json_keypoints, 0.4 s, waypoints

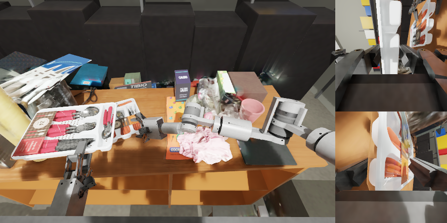R 598 167 54, 43 71 -56, 58 27 77, 74. L 361 264 251, 99 11 -1, -1 -1 -100, 37. Base. Head 0 47. Camera 104 -1 714, 68 0 -74, 0 -100 0
{"right": {"points": [546.4, 81.9, 121.4, 570.9, 154.2, 17.5, 625.1, 179.2, 90.4]}, "left": {"points": [242.2, 251.0, 252.4, 361.1, 263.8, 222.1, 361.9, 264.1, 279.2]}, "base": [0.0, 0.0, 0.000], "head": [-0.001, 0.820]}

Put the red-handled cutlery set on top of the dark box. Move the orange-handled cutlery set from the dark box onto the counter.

{"right": {"points": [521.5, 72.5, 133.5, 537.6, 142.2, 26.3, 597.5, 168.8, 93.9]}, "left": {"points": [250.0, 245.4, 251.0, 369.2, 257.6, 239.4, 369.5, 257.6, 259.4]}}
